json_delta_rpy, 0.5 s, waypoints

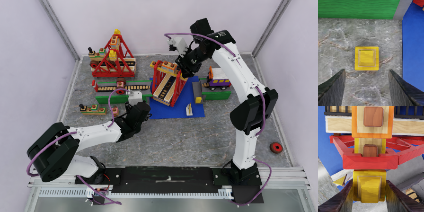R 407 -87 231, 26 51 -82, 89 -46 0, 31. L 302 136 72, 86 4 -50, 5 -100 0, 42. Camera -110 4 850, 49 3 -87, 1 -100 -3

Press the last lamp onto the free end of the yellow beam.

{"right": {"position": {"x": -0.1, "y": -0.1, "z": -0.1}, "grip": 0.21}, "left": {"position": {"x": 23.6, "y": 1.9, "z": -35.1}, "rotation": {"roll": 0.0, "pitch": -0.1, "yaw": 0.5}, "grip": 0.50}}
